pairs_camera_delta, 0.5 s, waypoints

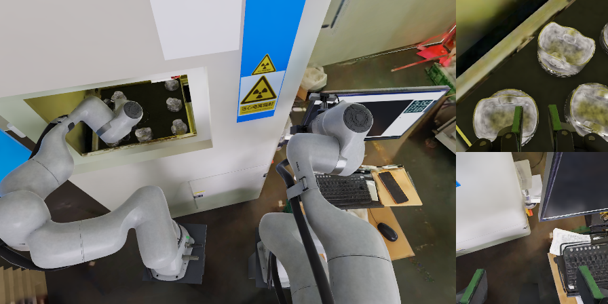R 293 -71 889, -1 2 100, 100 3 1, 86. L -542 -114 1159, -57 12 81, 48 -75 45, 26. Camera 1365, 2 -48 -88

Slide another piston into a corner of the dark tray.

L: position x=-7 y=+8 z=+25 rotation rx=+0.1 ry=+0.3 rz=-0.2 grip=-1
